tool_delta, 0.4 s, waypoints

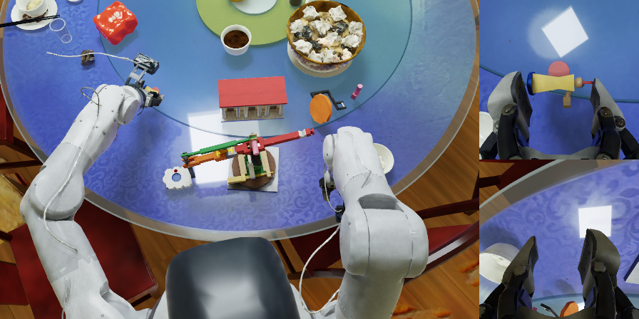R 265 1034 295, 11 98 -14, -99 11 1, 47. L -288 1051 633, 18 77 61, 90 11 -41, 69. Camera 1139, -1 93 36, 100 1 0

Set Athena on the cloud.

R500500500500500500501 L442605398480501539497
